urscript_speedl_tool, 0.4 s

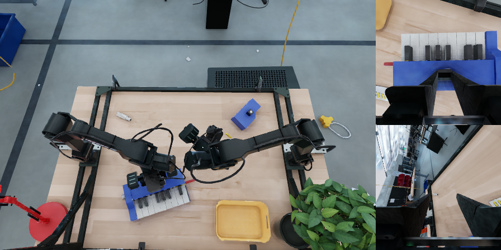R -3 800 336, -46 46 76, 54 82 -17, 54. L -142 924 168, 11 94 -33, -95 0 -30, 26. Camera 1013, -1 91 42, 100 2 0

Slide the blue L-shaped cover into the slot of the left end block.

speedl(in_tool([0.000, 0.000, 0.000, 0.00, 0.00, 0.01]), a=5) # right
rq_move(79) # right
speedl(in_tool([0.000, 0.000, 0.000, 0.00, 0.00, 0.00]), a=5) # left
rq_move(132) # left
